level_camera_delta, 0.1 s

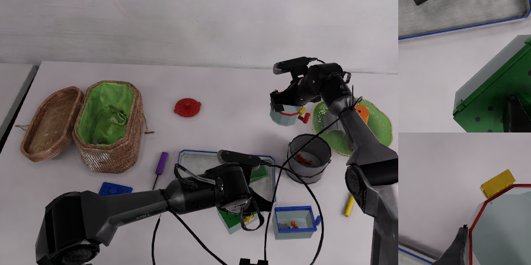R 246 784 726, -14 88 46, 95 -1 31, 83. L 89 765 403, 17 93 33, 95 -7 -30, 18. Camera 957, 0 78 62, 100 0 0

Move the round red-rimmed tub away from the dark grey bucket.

R483473475502496500459 L474478518505506499482
